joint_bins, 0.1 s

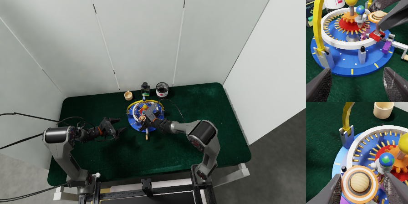R joints 43 104 -45 2 -14 -3, 331 -8 117, 57 52 -63, 67 -74 0, 51. L joints -1 108 -28 67 -60 -14, 303 129 110, 47 -78 -42, -86 -51 0, 63. Camera -141 -42 1051, 53 -3 -85, -8 -100 -1

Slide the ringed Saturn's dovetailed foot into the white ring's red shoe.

128 118 134 130 132 127 133 125 126 128 127 132 125 166
